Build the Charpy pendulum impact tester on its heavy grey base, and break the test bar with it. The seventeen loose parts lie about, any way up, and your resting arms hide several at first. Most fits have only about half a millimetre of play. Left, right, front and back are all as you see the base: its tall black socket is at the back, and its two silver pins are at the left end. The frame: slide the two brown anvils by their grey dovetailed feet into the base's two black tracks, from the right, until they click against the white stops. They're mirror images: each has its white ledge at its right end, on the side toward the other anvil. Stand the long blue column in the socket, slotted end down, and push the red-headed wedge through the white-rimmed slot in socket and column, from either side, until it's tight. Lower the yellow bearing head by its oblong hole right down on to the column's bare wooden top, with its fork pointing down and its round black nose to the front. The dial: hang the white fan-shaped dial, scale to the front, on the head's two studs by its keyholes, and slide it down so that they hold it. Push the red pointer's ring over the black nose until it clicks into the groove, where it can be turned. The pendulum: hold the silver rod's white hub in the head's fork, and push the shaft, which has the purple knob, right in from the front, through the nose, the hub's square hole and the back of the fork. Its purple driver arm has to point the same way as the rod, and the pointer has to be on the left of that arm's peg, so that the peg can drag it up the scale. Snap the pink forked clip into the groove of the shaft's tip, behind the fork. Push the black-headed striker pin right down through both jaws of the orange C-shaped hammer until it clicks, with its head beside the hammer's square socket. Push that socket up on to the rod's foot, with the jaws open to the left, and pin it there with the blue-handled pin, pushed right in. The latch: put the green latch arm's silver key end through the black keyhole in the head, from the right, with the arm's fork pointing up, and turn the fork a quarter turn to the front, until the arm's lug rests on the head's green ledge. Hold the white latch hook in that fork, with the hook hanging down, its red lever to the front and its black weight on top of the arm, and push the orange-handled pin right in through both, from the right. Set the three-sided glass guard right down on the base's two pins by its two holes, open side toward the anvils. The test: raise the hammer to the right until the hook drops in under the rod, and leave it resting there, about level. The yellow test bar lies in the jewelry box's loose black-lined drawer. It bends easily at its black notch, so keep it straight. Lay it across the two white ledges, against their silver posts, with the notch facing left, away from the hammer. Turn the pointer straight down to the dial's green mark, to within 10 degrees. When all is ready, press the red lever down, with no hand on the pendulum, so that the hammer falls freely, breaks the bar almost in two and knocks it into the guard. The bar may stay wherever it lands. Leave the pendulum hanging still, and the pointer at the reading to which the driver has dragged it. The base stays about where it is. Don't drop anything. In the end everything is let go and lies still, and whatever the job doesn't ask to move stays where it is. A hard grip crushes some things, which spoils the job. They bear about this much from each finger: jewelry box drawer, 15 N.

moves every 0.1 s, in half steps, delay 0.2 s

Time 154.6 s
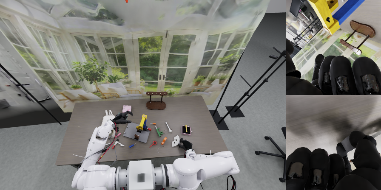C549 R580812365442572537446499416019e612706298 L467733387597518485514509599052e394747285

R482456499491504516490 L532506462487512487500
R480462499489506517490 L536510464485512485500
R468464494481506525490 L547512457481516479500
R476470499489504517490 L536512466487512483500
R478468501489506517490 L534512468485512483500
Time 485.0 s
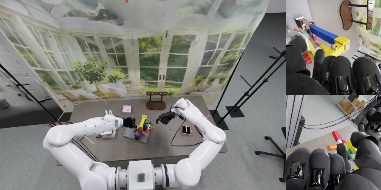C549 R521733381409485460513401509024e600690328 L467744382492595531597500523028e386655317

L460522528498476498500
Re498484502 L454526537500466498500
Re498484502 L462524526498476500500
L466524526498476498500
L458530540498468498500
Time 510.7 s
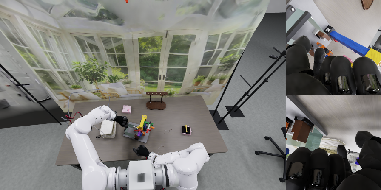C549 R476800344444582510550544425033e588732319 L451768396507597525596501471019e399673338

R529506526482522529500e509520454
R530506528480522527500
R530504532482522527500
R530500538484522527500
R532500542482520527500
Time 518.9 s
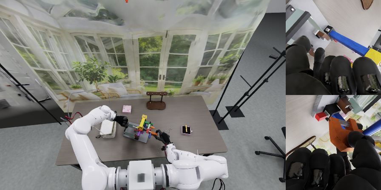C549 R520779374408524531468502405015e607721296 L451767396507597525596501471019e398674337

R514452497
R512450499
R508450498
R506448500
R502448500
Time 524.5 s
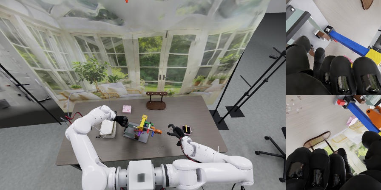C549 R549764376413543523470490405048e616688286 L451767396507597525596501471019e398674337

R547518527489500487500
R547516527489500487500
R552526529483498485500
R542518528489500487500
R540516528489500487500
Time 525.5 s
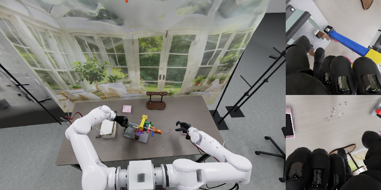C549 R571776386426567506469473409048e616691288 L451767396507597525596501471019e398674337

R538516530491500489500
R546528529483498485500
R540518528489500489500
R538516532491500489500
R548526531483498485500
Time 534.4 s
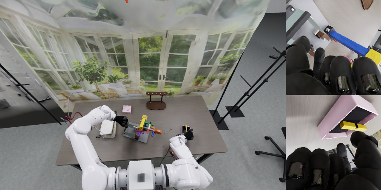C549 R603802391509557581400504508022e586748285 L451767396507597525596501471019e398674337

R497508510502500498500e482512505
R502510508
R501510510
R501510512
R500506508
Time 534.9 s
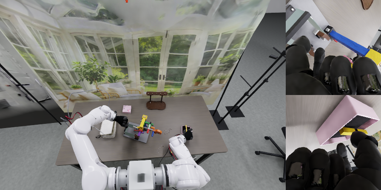C549 R603805393510557582400505508022e583750286 L451767396507597525596501471019e398674337

R500506508
R499508510
R499510512
R499506510
R500504508502500500496
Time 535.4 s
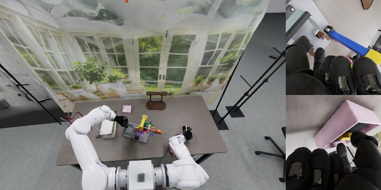C549 R603807395510557582400505508022e582750289 L451767396507597525596501471019e398674337

R500502506
R500504506
R500504506
R500502504
R498498504
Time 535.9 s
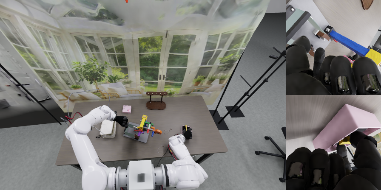C549 R603809396510556582400504509020e580751290 L451767396507597525596501471020e398674337

R498498504
R498498504
hold
hold
hold
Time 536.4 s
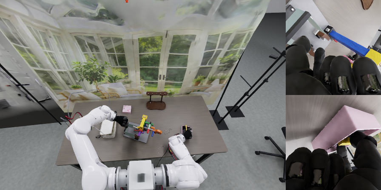C549 R603809397510556582400504509020e580751291 L451767396507597525596501471020e398674337

R500500500500500500482
R500500500500500500482
hold
hold
hold
hold
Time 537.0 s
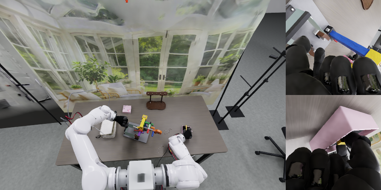C549 R603808397510556583400505508007e581750290 L451767396507597525596501471020e398674337

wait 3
R500480498 L518474503494488500506
R502458498 L536448506486478501506
R486438503502488504496 L547430511484474501500
R468434506503478510496 L549428511486474501500
R454444505501472514496 L550434509484474501500
R448454505501468514496 L550436509484474499500
R468468504502480508496 L534460506490484499500
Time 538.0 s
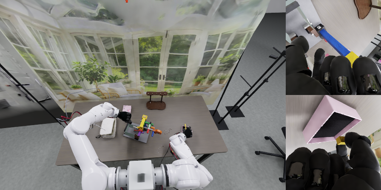C549 R598799397498557582400498499007e587746286 L460755398501599513600500492024e399667335

R466470502502478508496 L534464506490484501500
R450468505501472514496 L544462508484474503500
R444458505503466516496 L557452511482472501500
R444458505501466516496 L556458509482472501500
R446460505501466514496 L552466509482472501500
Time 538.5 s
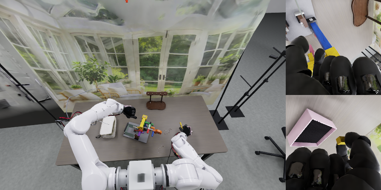C549 R586792397472556578404486476007e597737283 L470744400499600499599501514024e402661335

R444458507503466514496 L552468509482472501500
R444460505501466516496 L552474509482470503500
R446460507501468516496 L553476511484470503500
R445458509503468516496 L553482511484472503500
R444458507503466516496 L551484511482472501500e535496512
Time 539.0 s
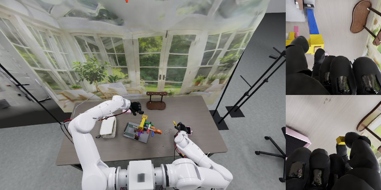C549 R572785398445550567417472452007e606726283 L482737402501598483592506538024e409657336

R445456509503466516496 L551490511482470501500e535500512
R445456511501468514496 L553492511482470501500
R445458511501468514496 L554498509482472503500
R443458511503468516496 L553500511482470503500
R445460509503468516496 L553508511482470501500
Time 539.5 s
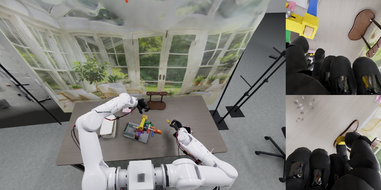C549 R556776399419538544442459429007e610718286 L496734405508594466576517562024e420656339

R445460511503468516496 L554510509482470501500
R443460511503468516496 L554516509480470501500
R443458513503468518496 L556518509480472501500
R465472510503480510496 L554526509480470501500
R491486510504494502496 L554532509482470501500
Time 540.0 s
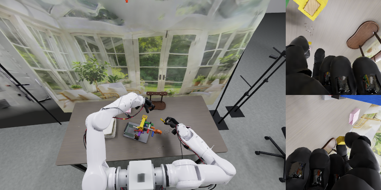C549 R541768399405524517473452417007e609719290 L508736408518587453556530577024e431659343

R500494504 L550538509482472501500
R498494502 L544538506484478501500
R498494502 L536534506488482501500
R498496502 L522520503494490500500
R498496502 L518516501494492500500e510524505
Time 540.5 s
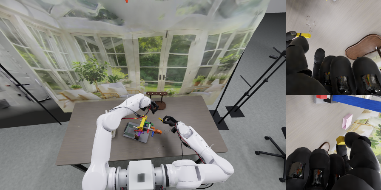C549 R538766400403521512478451415007e608721292 L519743410528580447538542583024e442667346

L516514503494490500500
L520516501494490500500
L516514501494492500500
L514512501494494500500
L514510501496494500500
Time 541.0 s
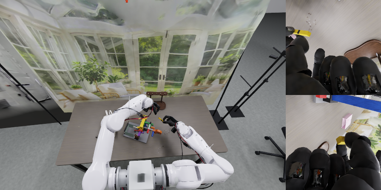C549 R538765401403521512479452415007e608721292 L523748411533577445529547583024e446673347

L514510501496494500500
L514510501496494500500
L508508500
L504504498
hold
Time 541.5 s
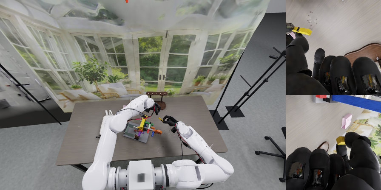C549 R538765401403521512479452415007e608721292 L526750412536575444525550583024e450677347

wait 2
L506512492
L511524487500500498500
L513532481498502498500
L511532483
L507522490
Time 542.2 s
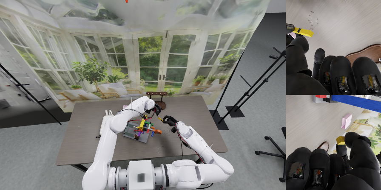C549 R538765401403521512479452415007e608721292 L528753410537574444525550583024e450678347

L505516490
L502514492
L505516490e492510504
L505516490e492512504
L507508490
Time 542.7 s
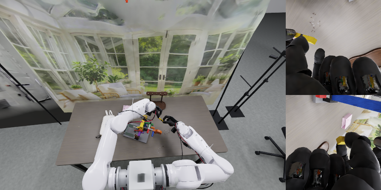C549 R538765401403521512479452415007e608721292 L530758408537574444525550583024e450680347

L504506492
L504508494
L502508494
L502508496500502498492
L502506496500502498492
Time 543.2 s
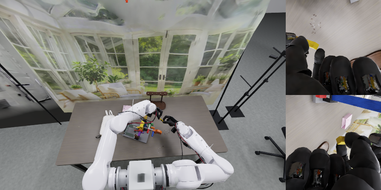C549 R538765401403521512479452415007e608721292 L531760406537574444525550583024e450681347

L500504498
L502504498
hold
hold
hold
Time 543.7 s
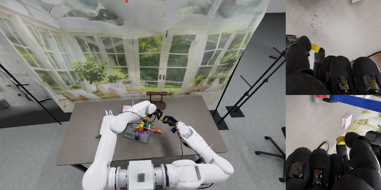C549 R538765401403521512479452415007e608721292 L531761405537573443526550582019e449682348

hold
L500500500502500500483
L500500500500500500483
L498500498500500502495
L498500500500500500495
L500500500500500500495
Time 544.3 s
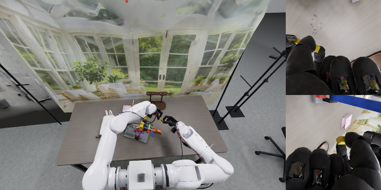C549 R538765400403521512479452415007e608721292 L531762405537574444526550583008e449682348

hold
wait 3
R502500500500502500519
R502500500500502500519
R502500500500500500512
hold
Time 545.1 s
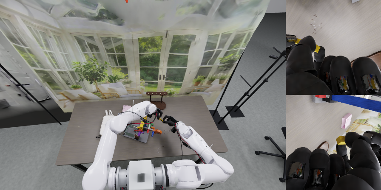C549 R538765401403521512479452415008e608721292 L531761405537574444526550583008e449682348

hold
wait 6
R516496499
R532494496
R528498498
R524500495
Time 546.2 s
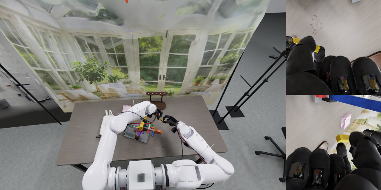C549 R539765400403521512479452415020e609720292 L531762405537574444526550583008e449682348

R524498495
R528498496
R516500497
R512500497
R514500497
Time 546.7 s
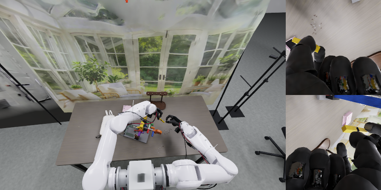C549 R546763400403521513479453415020e611715290 L531762405537574444526550583008e449682348

R518500497
R518500497
R516500497
R512502499
R506502498
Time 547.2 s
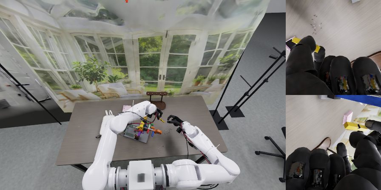C549 R549762399403521512479453415020e612713289 L531762405537574444526550583008e449682348

hold
hold
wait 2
R489486489489498511506 L490482491
R477468481477498521506 L483462483
R475462479475496523500 L469444482502502498496
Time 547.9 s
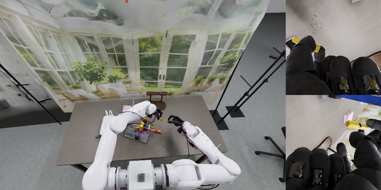C549 R550763399403521513478452415020e612712289 L531762405537574444526550583008e449682348

R475460479477496521500 L463438482502506498496
R485476487485498513500 L471456488
R483474487485496513500 L469458488500508498496
R477472481477496519500 L457454486500512496496
R483472489485498513500 L462460496502506496496
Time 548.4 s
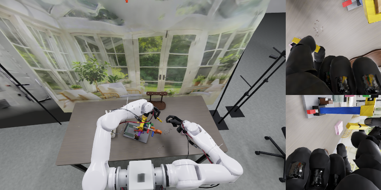C549 R544754394400504507492433427024e613708289 L524751400535574442529550582008e439671347

R485472487485498513500 L464460494502508496496
R479468483479498519500 L459454486502514496496
R483474487485498513500 L464460494502510496496
R483474487485496515500 L466458492502512496496e459488490
R479468483479496519500 L461450482500518496496
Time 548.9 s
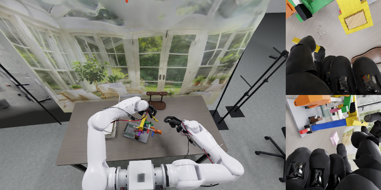C549 R539748390401491506504421439024e614707289 L515742398532573440537549579008e429664345

R485474489485498513500 L470456490502512494496
R481474487485498515500 L473454488502516494496
R477468481479498521500 L469448480502524494496
R481476485485498515500 L474454491502516494496
R481476483483496515500 L481452485502520492496
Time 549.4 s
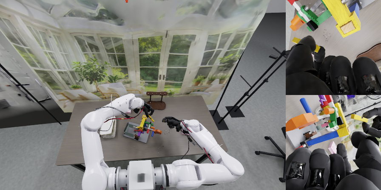C549 R535742386403478506516414451024e614707290 L507733394526572436549547573008e420661342

R477468479475496521500 L477442475503530490496
R471460476475496525500 L491440475505534490496
R469458476475496525500 L509448478505534490496
R477472481481496517500 L525472481502526492496
R485484489487498509500 L529488492502516494496
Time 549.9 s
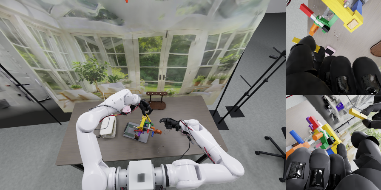C549 R528732380409460510536411471024e614707289 L501719388514572432570542558008e415659340

R490490493492498508500 L524498493500512496496
R492490494494498508500 L520498495500508496496
R494490496494500506500 L518498495500506498496
R494492496496500504500 L518498495502506498496
R494494494496498504500 L518496495502508498496
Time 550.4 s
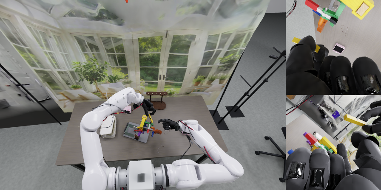C549 R525728378412453513544412481024e614708289 L506717386508572431578538549008e419660342

R494494494494498504500 L516498497500506496496
R494496496496500504500 L512498497500504498496
R496498500 L506498498
L504496498
L502496500
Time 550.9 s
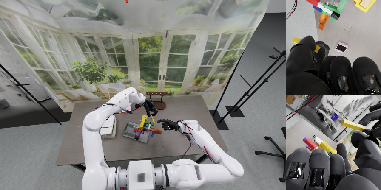C549 R524726377414451514547413485024e614708289 L510717385506572431581537545008e422661343

Le496508502
Le496508502
hold
hold
hold
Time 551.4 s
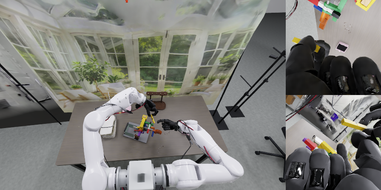C549 R524726377414451514547413485024e613708289 L510716384505572431581537545008e422662343

R488494501500498502500
R474488501500496504500
R464480502500496506500
R464480500500496504500
R476484499
R484488499
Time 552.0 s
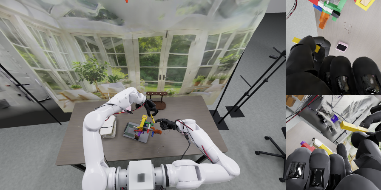C549 R519725377415449513549414486024e612713291 L510716385506572431581537545008e422662343

R486490501
R484488501e499494512
R484488501e501492512
R484490499
R484488499
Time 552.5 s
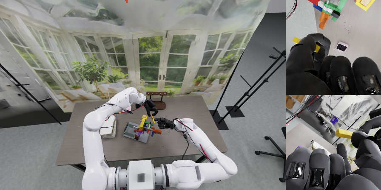C549 R515722378415448513550415487024e611715293 L510716385506572431581537545008e422662343

R486490499502498502492
R492492500502498502492
R494496500e504490506
R496496500e504486506
hold
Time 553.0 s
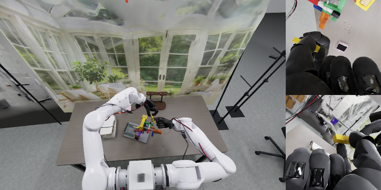C549 R512720378415448512550415486019e610716295 L510716385506572431581537545008e422662343

hold
hold
hold
R500500500500500500483
R500500500500500500483
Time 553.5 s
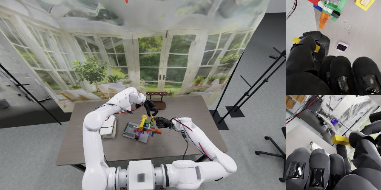C549 R512720378415448512550415486019e610714296 L510716385506572431581537545008e422662343

hold
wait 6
L500500500500500500518
L500500500500500500518
L500500500500500500511
hold
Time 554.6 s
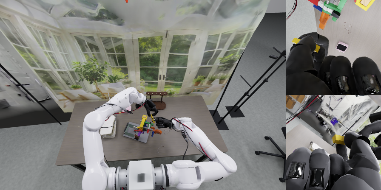C549 R512720378415448512550415486007e610714296 L510716385506572431581537545013e422662343

hold
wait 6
L499488512
L497476522
L500468528
L502468528
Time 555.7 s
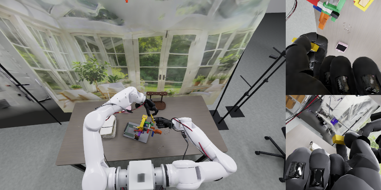C549 R512720378415448512550415486007e610714296 L510715386505572431581537545019e423662343

L502470530
L500470530
L501480518
L504492506
hold
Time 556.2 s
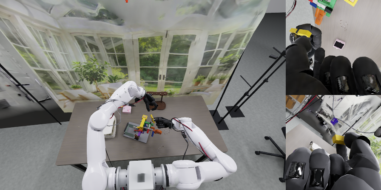C549 R512720378415448512550415486007e610714296 L509708393505572431581537545019e429663344

hold
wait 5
R530500496 L472508496498494498540
R559500491 L442514493494486496540
R556508497 L442514497496486500535
R556512493 L444516495496488500518
